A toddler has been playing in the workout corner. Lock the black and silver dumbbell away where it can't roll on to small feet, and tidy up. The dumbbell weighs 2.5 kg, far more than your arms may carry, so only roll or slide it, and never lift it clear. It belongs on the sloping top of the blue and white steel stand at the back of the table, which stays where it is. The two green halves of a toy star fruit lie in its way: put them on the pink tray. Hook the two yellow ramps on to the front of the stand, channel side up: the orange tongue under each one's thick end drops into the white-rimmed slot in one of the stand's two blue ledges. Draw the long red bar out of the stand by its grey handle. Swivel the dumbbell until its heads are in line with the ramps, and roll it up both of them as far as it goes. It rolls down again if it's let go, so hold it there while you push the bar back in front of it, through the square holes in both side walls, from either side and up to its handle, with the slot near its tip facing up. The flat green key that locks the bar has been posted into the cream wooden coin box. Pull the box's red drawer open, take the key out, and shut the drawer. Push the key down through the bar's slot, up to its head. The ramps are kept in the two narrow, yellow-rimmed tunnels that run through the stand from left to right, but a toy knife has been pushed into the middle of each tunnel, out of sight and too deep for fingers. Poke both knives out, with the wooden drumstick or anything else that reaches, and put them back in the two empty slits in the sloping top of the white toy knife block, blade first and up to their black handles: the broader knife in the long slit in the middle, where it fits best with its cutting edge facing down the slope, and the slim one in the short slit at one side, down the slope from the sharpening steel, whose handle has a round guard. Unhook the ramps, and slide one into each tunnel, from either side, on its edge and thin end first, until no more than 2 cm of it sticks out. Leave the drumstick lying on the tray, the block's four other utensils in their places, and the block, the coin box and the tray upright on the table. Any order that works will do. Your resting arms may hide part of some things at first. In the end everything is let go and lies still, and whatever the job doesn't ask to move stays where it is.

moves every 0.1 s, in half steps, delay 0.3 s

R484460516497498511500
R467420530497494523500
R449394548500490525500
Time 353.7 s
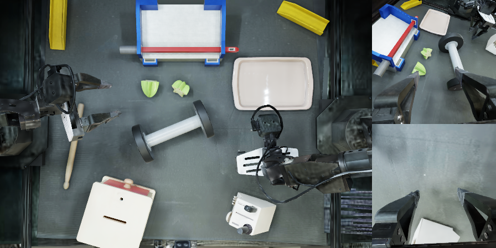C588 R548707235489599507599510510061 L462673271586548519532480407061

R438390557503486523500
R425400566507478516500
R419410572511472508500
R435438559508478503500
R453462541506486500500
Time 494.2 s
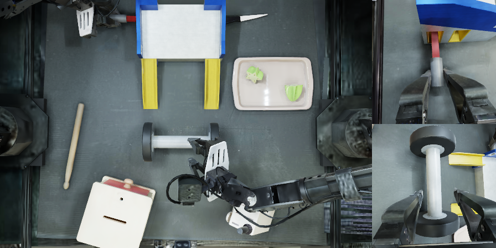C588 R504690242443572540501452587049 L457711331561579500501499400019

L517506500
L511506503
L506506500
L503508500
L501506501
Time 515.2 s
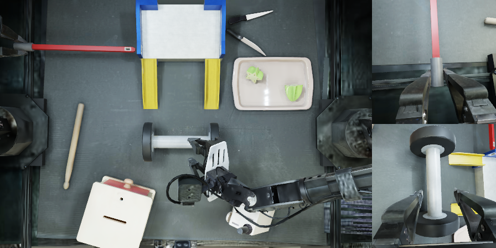C588 R504690242443572540501452587049 L397700307563577501502500400019

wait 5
L500500503
L504500504
L510500504
L511500506
L516500507
L518500504
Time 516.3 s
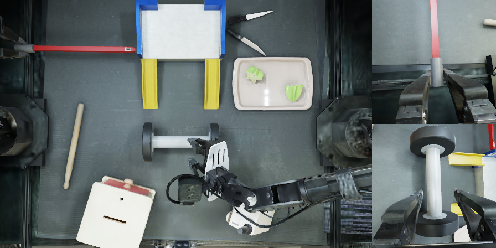C588 R504690242443572540501452587049 L398701307564577500503498400019

L518500504501504501490
L514500503
L508500503
L504498501
L504498501
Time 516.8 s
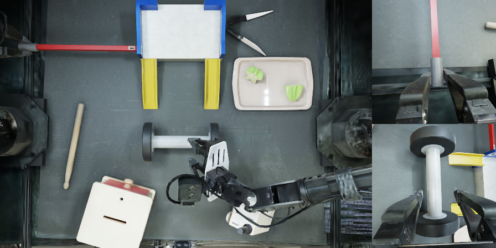C588 R504690242443572540501452587049 L400701308564577500502498400019

L504498501
hold
hold
hold
hold
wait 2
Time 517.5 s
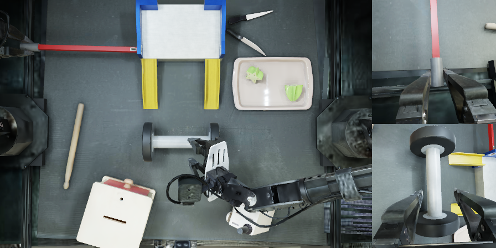C588 R504690242443572540501452587049 L401701308564577499501498400019

R497504503487502490500
R496510507473506482500
R492510514463508477500
R490510518460512477500
R490512516459512479500
R490516510458512477500
R490516510459510476500
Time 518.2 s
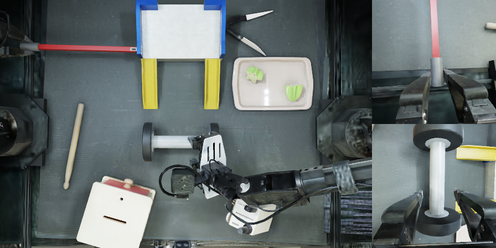C588 R504692243454584528496467594049 L401701308564577500501499400019

R492518511459510476500
R489522508470510482500
R486528506482508490500
R484530499490504496500
R484534499492502497500
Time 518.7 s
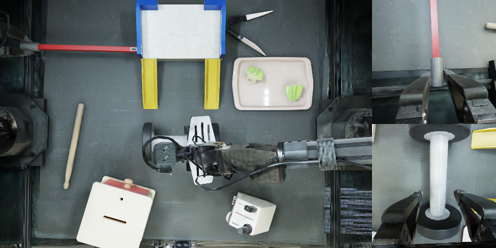C588 R503696246471596505499494600049 L401701308564577500501499400019

R486524503493500499500
R484522504496500501492
R484526507499502501492
R484530504499500501495
R483528506
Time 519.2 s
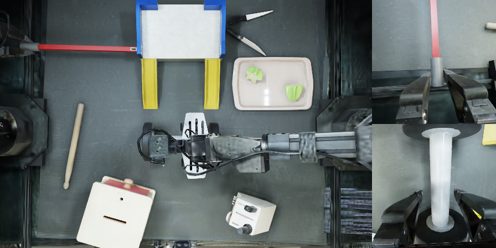C588 R502702245475597500499499600047 L401701308564577500501499400019

R484520516501502501500
R486514528506502503500
R490510533507502501500
R491504537508502503500
R493502538508502503500
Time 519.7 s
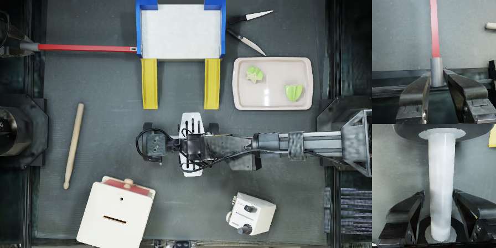C588 R500708246475597502499498600042 L401701308564577500501499400019

R494502545510502501500
R497502545508504500500
R497502548510504501500
R499502555511506500500
R499504558511506500500
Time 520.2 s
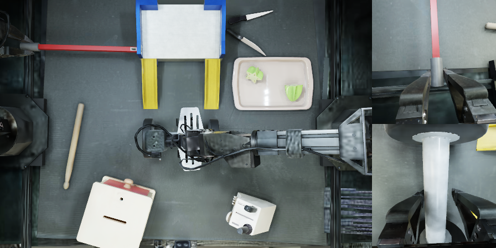C588 R499708251474596507498492600042 L401701308564577500501499400019

R500504554510504499500
R500502554508504500500
R500504551511504500500
R499504552511504500500
R500504548508504500500
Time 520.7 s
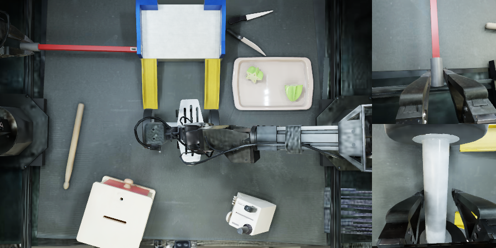C588 R499708259474595515498485599042 L401701308564577500501499400019

R500502548510504501500
R501500552511504500500
R501500552511504500500
R501500552511504500500
R504502552513506499500
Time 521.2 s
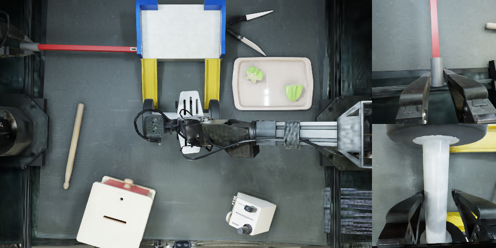C588 R499707265473594522498477597042 L401701308564577500501499400019

R504500552513506499500
R504498552513504499500
R503496559514504500500
R504494569514506500500
R504492578513508501500
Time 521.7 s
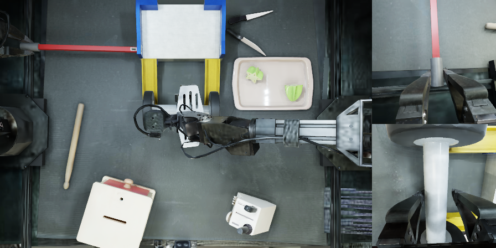C588 R498707270473592529497469595043 L401701308564577500501499400019

R504492586511508500500
R507492589511510500500
R508490596511510500500
R510490606511512500500
R510488612510514501500
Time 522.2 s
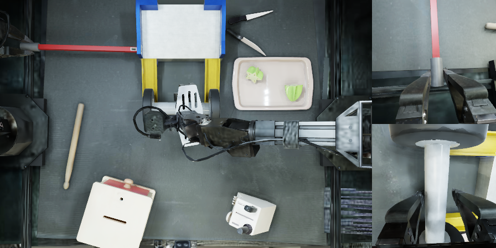C588 R498706272472590533495464593044 L401701308564577500501499400019

R511488613510514501500
R511486616508516500500
R513486615508514500500
R514488610506514500500
R515486606506514500500
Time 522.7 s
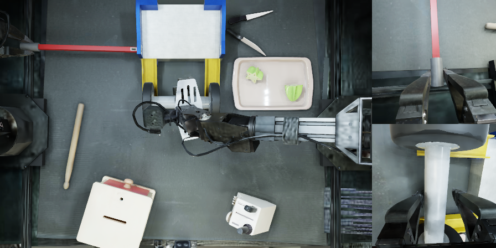C588 R497705278471589537494460592044 L401701308564577500501499400019

R515488603503514500500
R514484605503514500500
R515484606504514501500
R515486606504516501500
R514484605504514501500
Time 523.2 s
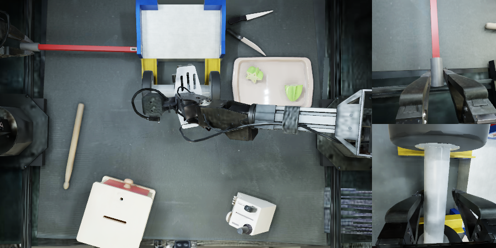C588 R497703284472589537493460591043 L401701308564577500501499400019

R515484603504514501500
R517484607504514501500
R517484602504514501500
R517482602504514501500
R517480605504514501500
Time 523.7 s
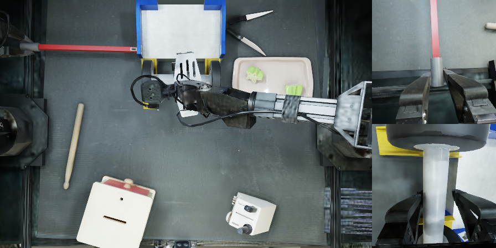C588 R497702292472588538494459591043 L401701308564577500501499400019

R517480605503514503500
R518480603503514503500
R518482603503514503500
R518480606506514503500
R518478606506514503500
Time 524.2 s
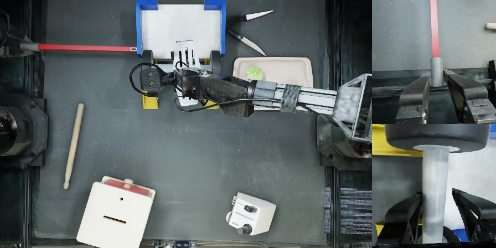C588 R497701298473589537494460591043 L401701308564577500501499400019

R518478600504514504500
R520478602504512504500
R521478603504512504500
R520478605504514501500
R521480600504514501500
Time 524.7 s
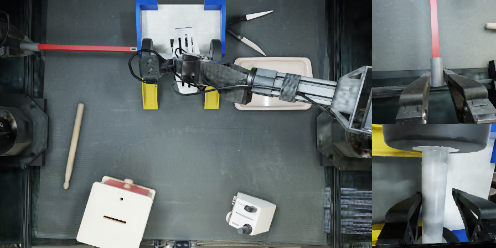C588 R496699305473589537494460591043 L401701308564577500501499400019

R520478599504512504500
R521476600504512504500
R523476605504514504500
R525474605506514506500
R523476599506514506500
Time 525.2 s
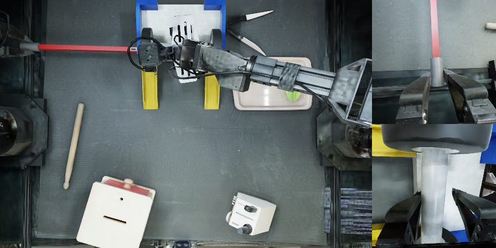C588 R496698312474589537493460591043 L401701308564577500501499400019

R523478596506512503500
R524480595506512503500
R524478592504512504500
R525480588504514504500
R525478588506514506500
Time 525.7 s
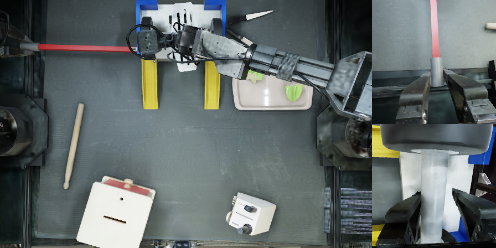C588 R496697318474589537494460591043 L401701308564577500501499400019

R525476588506512506500
R524476583506512506500
R525478585506514506500
R527478586506514506500
R525476588507512504500
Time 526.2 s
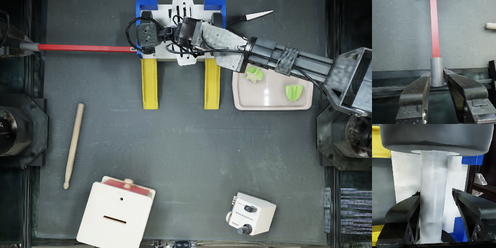C588 R496696320474589537493460592043 L401701308564577500501499400019

R527476589506512506500
R527478583504512504500
R528480579506512503500
R528478582507512504500
R528478585507512504500
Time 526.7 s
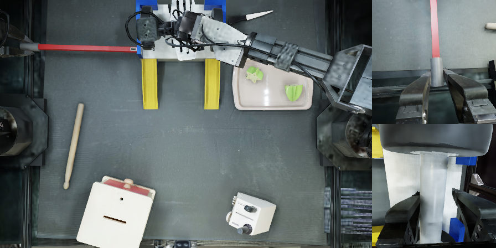C588 R496695323473589537494461592043 L401701308564577500501499400019

R527480586507512504500
R528480588507512504500
R528478585507512504500
R528478576506512506500
R528480576506512506500
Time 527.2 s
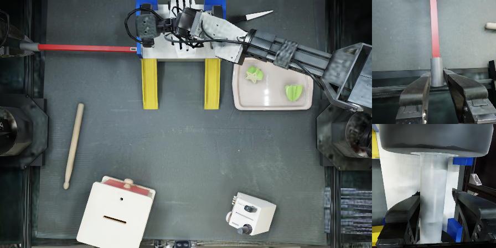C588 R495695325474589537494460592043 L401701308564577500501499400019

R528480579506512506500
R527480578507512504500
R528480576507512504500
R528478579507512504500
R527478578507510504500
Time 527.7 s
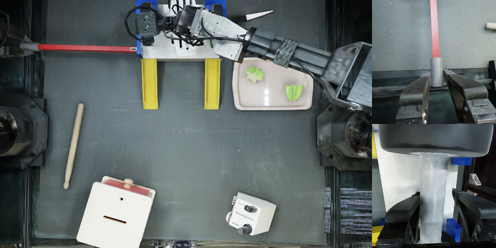C588 R496695325474589536494461592044 L401701308564577500501499400019

R530480578507512504500
R527480578508512506500
R528478579508512506500
R530480578507512504500
R527478578508512506500
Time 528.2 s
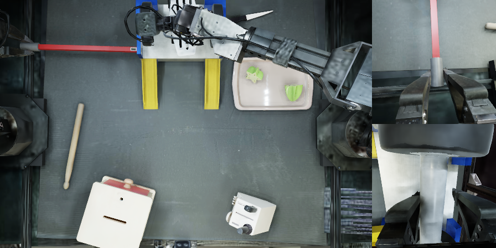C588 R496695325474590536494461592044 L401701308564577500501499400019

R528478579508512506500
R528478579508512506500 L530500499499500499506
R528480579508512506500 L559500497
R527478578508512506500 L575500496
R528480576508512506500 L581498493499500496500
R528478579508512506500 L582500494
R528478576508512506500 L578500493
R528478579508512506500 L581498493
R527478578508510506500 L582498492497498497500
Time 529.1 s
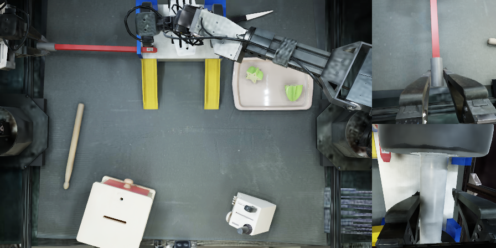C588 R496695325474590536494461592044 L415701308565576499501498400019

R528478579508512506500 L579498494
R528478579508512506500 L578500496
R528478579508512506500 L578498499500500497500
R528478579508512506500 L576496500
R528480579507512504500 L552496501
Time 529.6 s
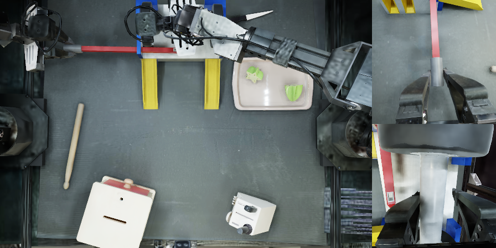C588 R496695325474590536494461592044 L432701306565576498502496400019

R528478576508512506500 L545496503
R530480578508512506500 L541496501
R528478579508510506500 L541494504500500497500
R527478578508510506500 L535496504
R528478579508512506500 L531496503
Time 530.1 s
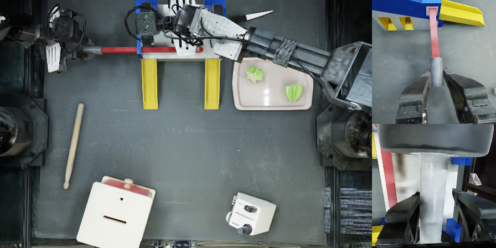C588 R496695325474590536494461592044 L444701306566575498502496400020

R528480576508512506500 L525494503
R527478578508512506500 L524494504
R528478579508510506500 L523496503
R528478579508512506500 L523494503
R528478579508512506500 L520494503
